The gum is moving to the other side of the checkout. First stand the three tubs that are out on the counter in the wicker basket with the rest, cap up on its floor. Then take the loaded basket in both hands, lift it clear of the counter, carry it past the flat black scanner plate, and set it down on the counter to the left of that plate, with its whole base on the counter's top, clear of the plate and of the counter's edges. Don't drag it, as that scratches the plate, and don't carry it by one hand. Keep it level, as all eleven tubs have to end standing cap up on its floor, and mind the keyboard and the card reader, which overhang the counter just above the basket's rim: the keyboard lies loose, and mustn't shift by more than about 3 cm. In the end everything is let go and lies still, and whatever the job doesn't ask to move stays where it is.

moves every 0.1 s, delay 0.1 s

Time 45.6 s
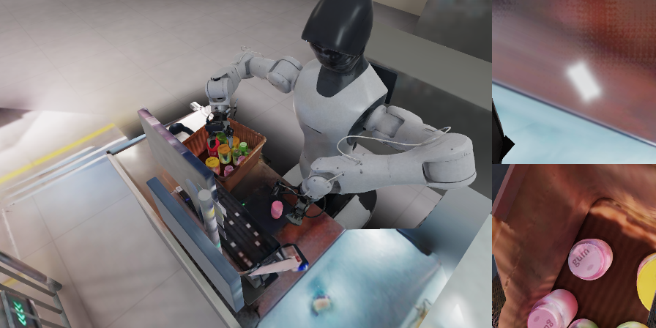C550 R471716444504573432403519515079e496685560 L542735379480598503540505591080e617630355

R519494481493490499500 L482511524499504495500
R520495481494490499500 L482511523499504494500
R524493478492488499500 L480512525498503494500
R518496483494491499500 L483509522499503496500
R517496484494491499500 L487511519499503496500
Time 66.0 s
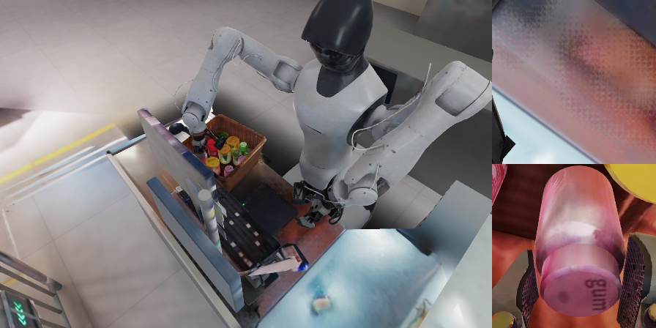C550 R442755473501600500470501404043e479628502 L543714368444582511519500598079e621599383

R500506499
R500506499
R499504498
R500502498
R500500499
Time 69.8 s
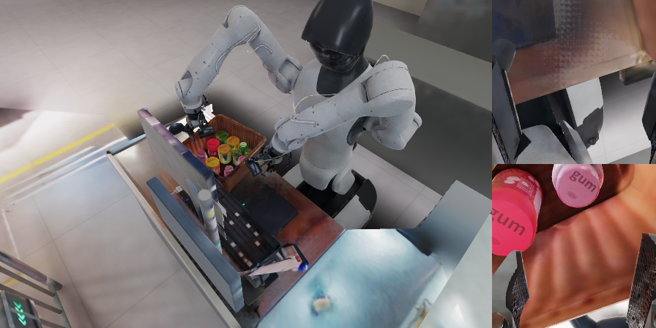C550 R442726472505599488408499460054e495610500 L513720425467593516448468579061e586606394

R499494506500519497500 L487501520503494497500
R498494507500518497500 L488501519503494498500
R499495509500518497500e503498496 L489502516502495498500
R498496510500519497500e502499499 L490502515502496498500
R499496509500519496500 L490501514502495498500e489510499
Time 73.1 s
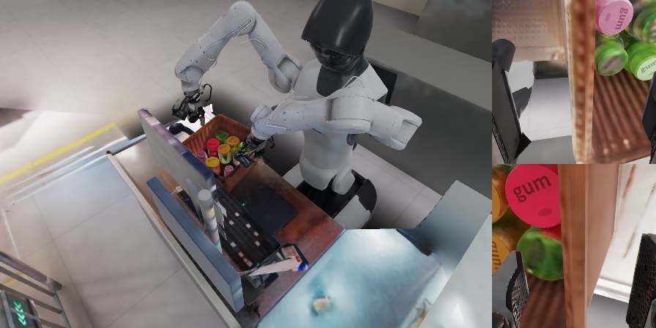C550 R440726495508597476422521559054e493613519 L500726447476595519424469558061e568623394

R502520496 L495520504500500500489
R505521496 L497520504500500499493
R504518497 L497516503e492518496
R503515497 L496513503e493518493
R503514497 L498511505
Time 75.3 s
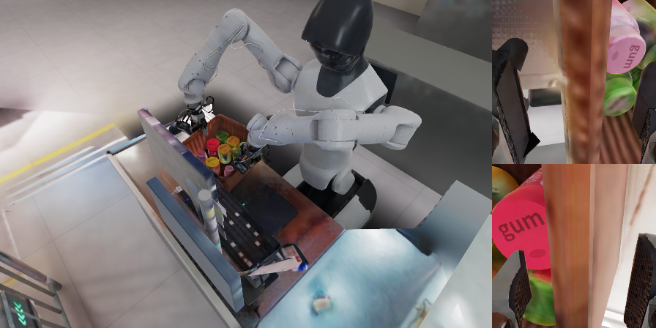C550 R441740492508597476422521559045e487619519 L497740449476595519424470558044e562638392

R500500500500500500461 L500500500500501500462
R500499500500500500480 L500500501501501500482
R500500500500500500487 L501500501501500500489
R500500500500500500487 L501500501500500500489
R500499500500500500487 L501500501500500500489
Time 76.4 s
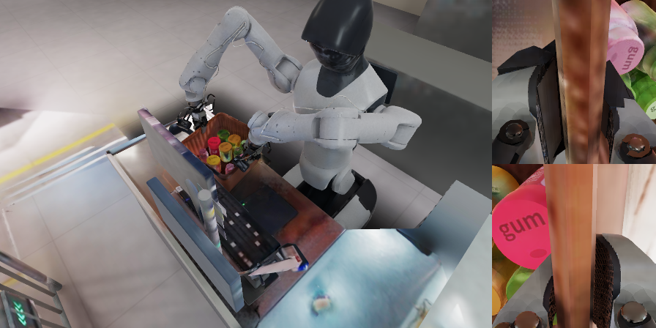C550 R443737494509597476422522559014e489617520 L499737451476595519424470558012e563636392

R499489501 L501490503
R498493500 L500495501
R498496499 L500498501
R497496499 L499498501
R497496499 L499498501
R497496499 L499498501
R497496499 L499498501
R497496499 L499498501
R497496499 L499498501
R498497499
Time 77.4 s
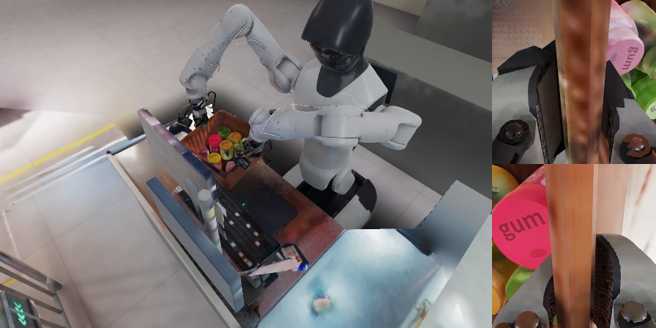C550 R444735494509597476422522559014e491615520 L499735451476595519424470558012e564634391

R498498499
R499499499
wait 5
R504499496500501500490 L504500495500501500490
R509499493500502500490 L508500490500502500490
R519500488500503500490 L515501481500504500490
R525500484500505500490 L519501475500505500490
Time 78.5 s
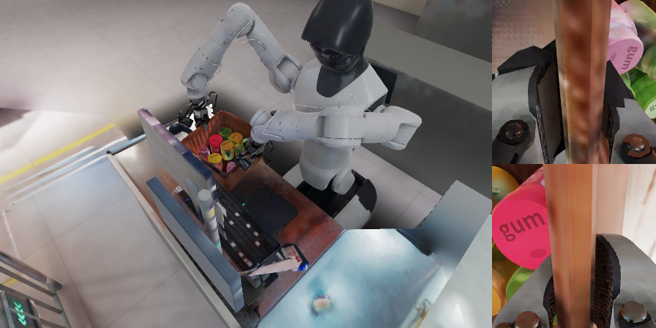C550 R446734493508597476424522561014e492614520 L501734449476595520426469559012e565633389

R530500481500505500490 L523501471499505499490
R531499481500505500490 L524501471499505499490
R526499484500503500490e511492503 L520502476499505499490
R525499483500503500490e510494504 L519502474500505500490e517489488
R528500479500505500490 L520502470500505500490e520489486
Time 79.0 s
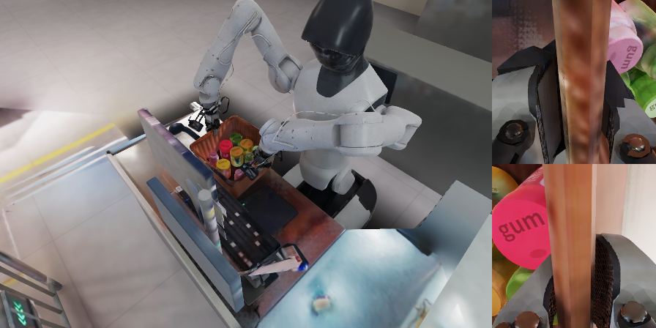C550 R460734484506597476430521568014e498609518 L510734436478595522431469565012e574629378

R527500479500504500490 L520502470499505499490
R526499479500502500490 L521503472499503499490
R527499477500502500490 L524502471499503499490
R525500478 L522502474
R523500477e501500501 L523503475
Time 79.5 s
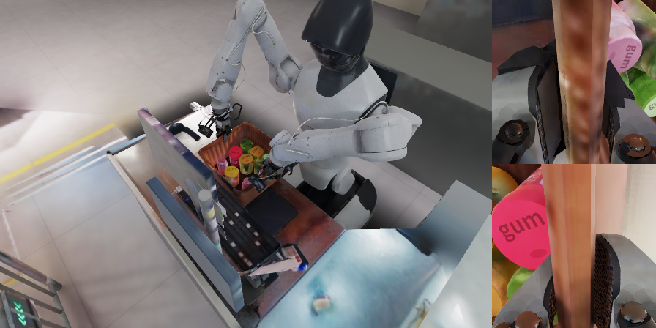C550 R472734474504597475435521573014e502606516 L519733422479595524436469570012e585625371

R525500475e498501500 L526503474
R523500476 L524502476
R523501476 L525502475
R525501474 L527503473
R523501477 L525503477
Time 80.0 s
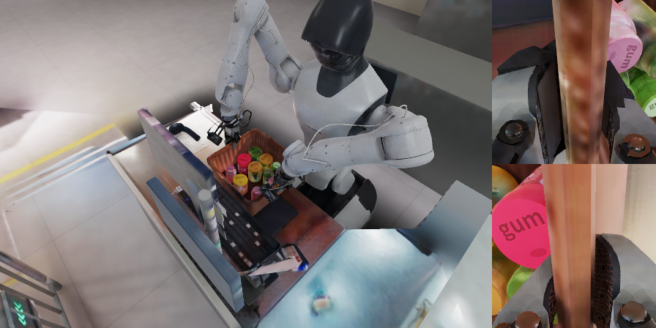C550 R483734462504597475435521573014e502606514 L530733410479595524436468570012e597623365

R523501477 L525503477
R525501475e493504491 L527503474
R523501477e492505492 L525502477
R523501477 L525502476e529502492
R525501475 L527503474e532503492
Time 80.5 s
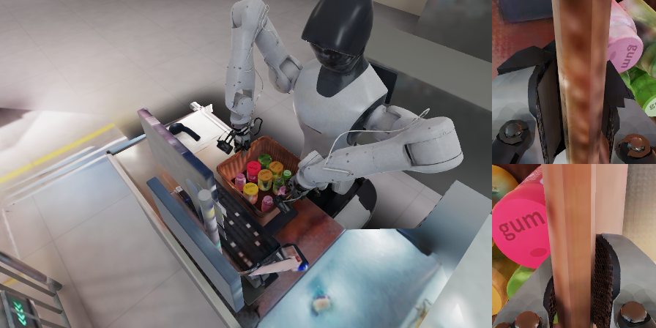C550 R494734450504597475435521573014e500606508 L540733398479595524436469570012e610622361

R522501477 L525503477
R522501477 L525503477
R523501474 L526502474
R521501477e495506483 L524502477
R522501477e495506482 L525503477
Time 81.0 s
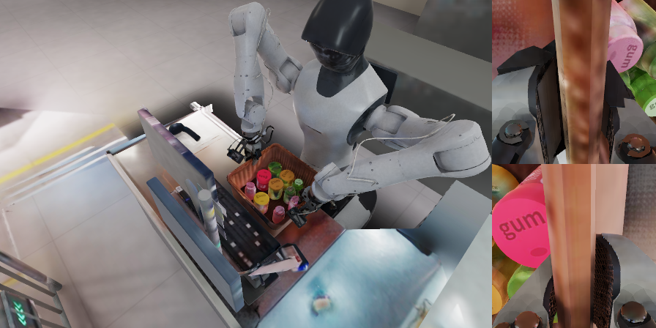C550 R505734438504597475435521573014e499607498 L552733386479595524436469571012e625623359

R524500475 L527502474
R521500477 L524502476
R520501476 L524502476e528507501
R523501473 L526502473e530509502
R520500477 L524502476
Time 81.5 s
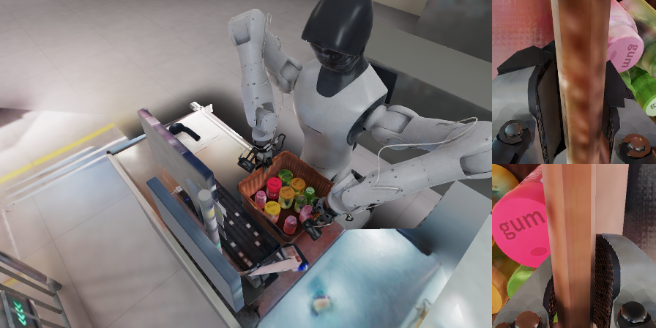C550 R516734426505597475435521573014e500610487 L563733374479595524437469571012e638624359

R520500476 L524502476
R522500474 L526502474
R520501476 L524502476
R520500476e504509480 L524502476
R522500474e505510478 L526502473
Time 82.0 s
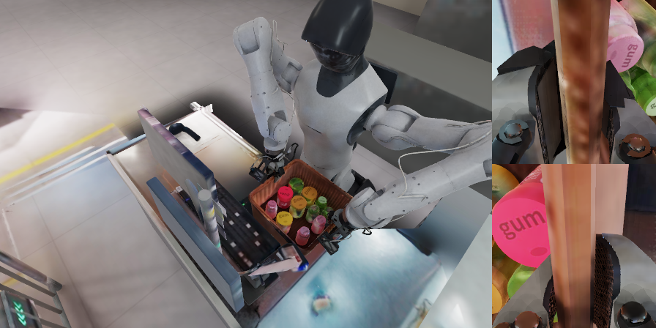C550 R528734413504597476435521573014e505612474 L574734361479595524437468571012e650627362

R521500476 L524502476
R519501475 L523503474e516509503
R520501471 L523503471e515510502
R517501473 L520503473
R515501472 L519503472
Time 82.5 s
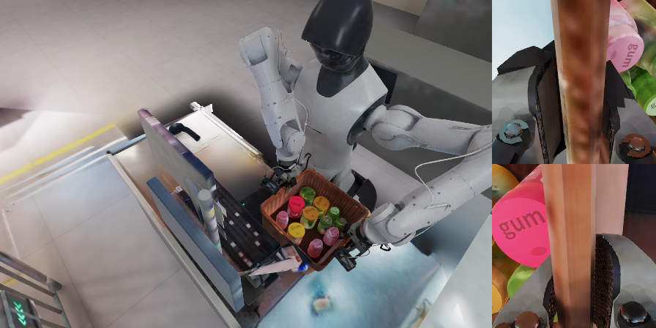C550 R537734402504597476434521573014e509616465 L584734350479595524437468571012e656631363

R515502469 L519504468
R513502471 L517504471
R513503472e499520482 L517505472
R513503473e496522483 L517505473
R512502475 L516504474
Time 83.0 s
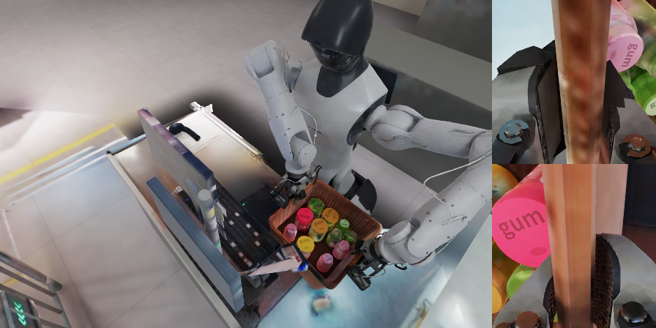C550 R544735388504597476434521572014e513622456 L591735336479595524436468570012e657633362

R506501485 L510503485
R504502488 L508504488e501507497
R503503487 L508506487e500508496
R503503487e496514492 L507506487
R502503489e493514494 L506505489
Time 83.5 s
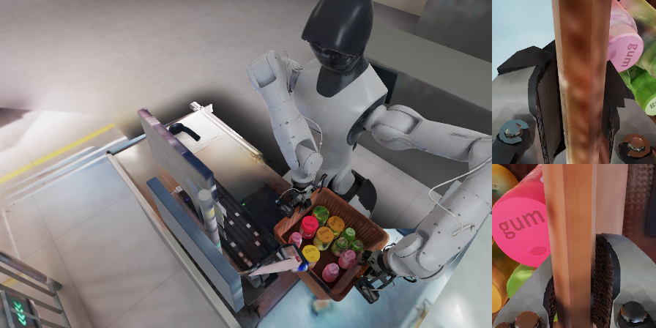C550 R548737381504597476434521572014e514628451 L594736328479595524436468570012e657636360

R502502491 L506504491
R501502494 L505505493
R500503496 L505506496
R500504497 L505506497
R499504496 L504506496
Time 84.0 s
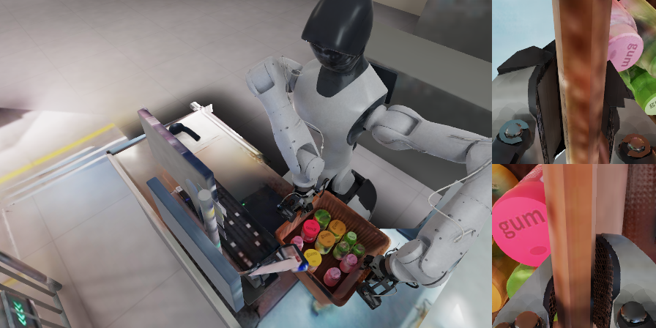C550 R549739378504597476434521572014e514632448 L596739326479595524436468570012e655637359

R499504496 L504506496
R499503497e493508499 L504505497
R499502498e492507499 L503504497
L503503498
L503502498
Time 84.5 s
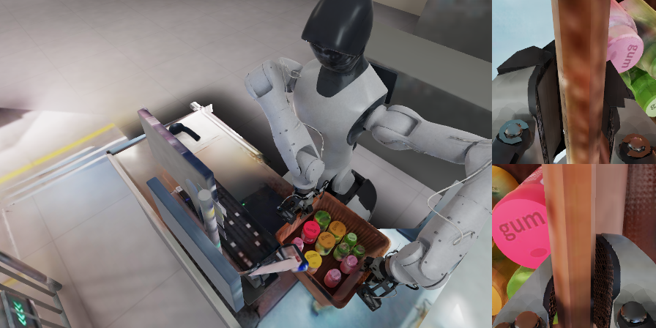C550 R549740377504597476434521572014e513634448 L596740325479595524436468570012e655638359

L504502499
L504502499
L503502499
L503502498
L503502498
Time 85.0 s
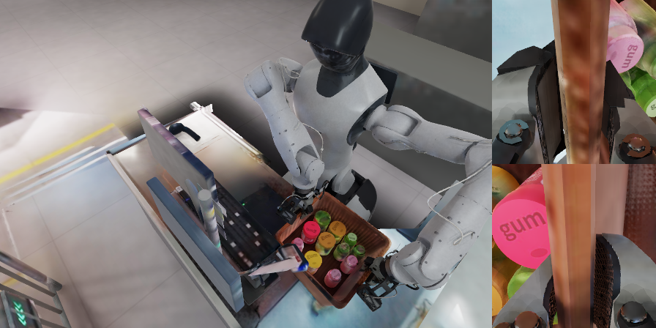C550 R549740377504597475434521572014e512635448 L596740325479595524436468570012e655638359

L503502499
L503502499
L503502499
L503502498
L503502498
R499500500500500500540 L503502499499501499540
R500500500500500500540 L503502499499500499540
R501500501500500500534 L502501499500500500535
R502501502501500500515 L500501500500500500515
R502501503
R502501503
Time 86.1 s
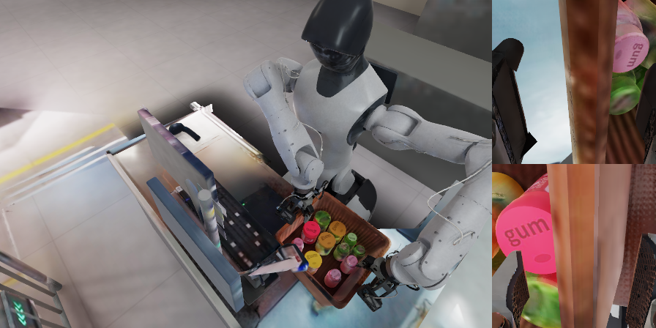C550 R548740376504596473434522572054e512634448 L596740325480595523436469571054e655638359

R502502504
R503502504
R502489507 L503488497
R502476510 L506475494
R502462509 L505463492
R501457509 L505457492
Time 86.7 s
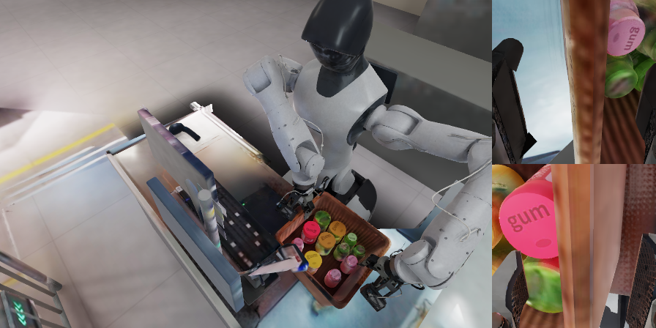C550 R548734378503597474434522572054e512631451 L598734324481595524436469571054e656636360

R501456506 L502457493
R501459504e512472518 L501459494
R502476503e513480511 L501476497
R499492501 L500491497
R501502504
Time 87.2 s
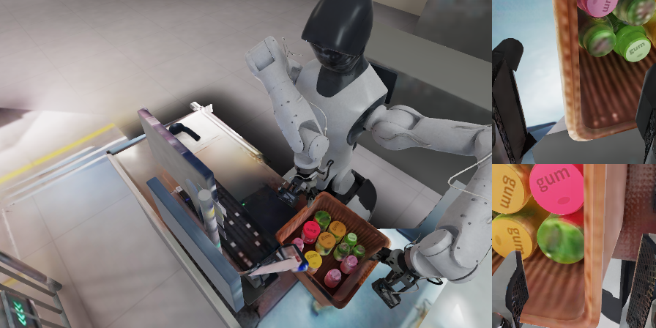C550 R548716379504596473434523572054e514620458 L599717322480595523437469571054e659631364

R503502504
R502502504
R502502504
R502502504
R502502504
R502502504
R502502503
R501502502
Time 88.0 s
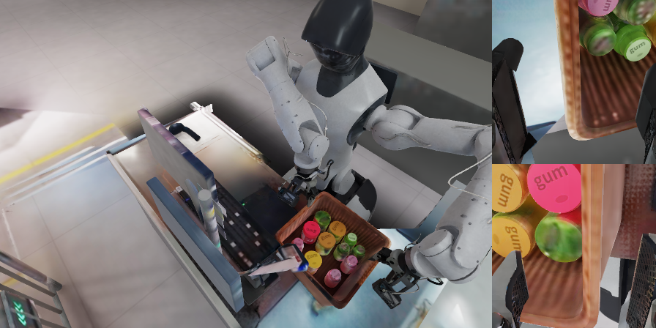C550 R548716379504597474434522572054e514620458 L599717322480595523436469571054e659631364

hold
hold
hold
hold
hold
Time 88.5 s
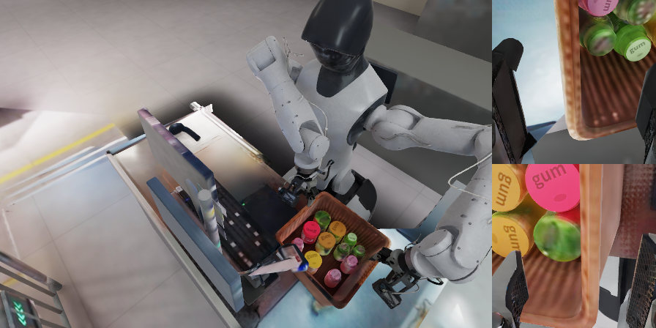C550 R548717380504597475434522572054e514620458 L599717322480595523436469571054e659631364

hold
hold
hold
hold
hold
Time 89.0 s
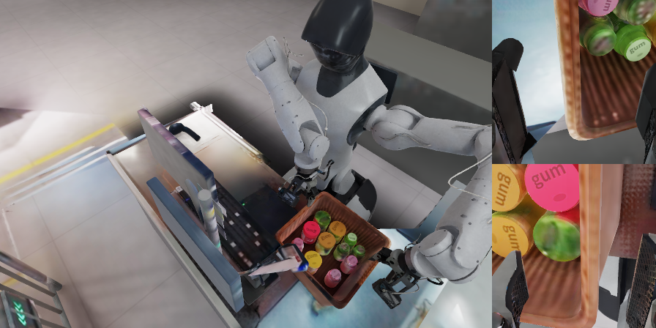C550 R548717380504597475434522572054e514620458 L599717322480595523436469571054e659631364

hold
hold
hold
hold
hold
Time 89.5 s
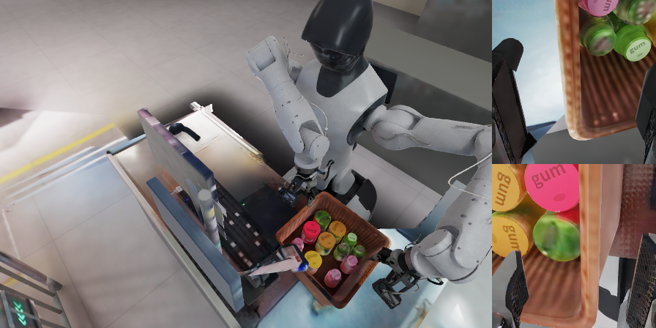C550 R548717380504597475434522572054e514620458 L599717322480595523436469571054e659631364

done
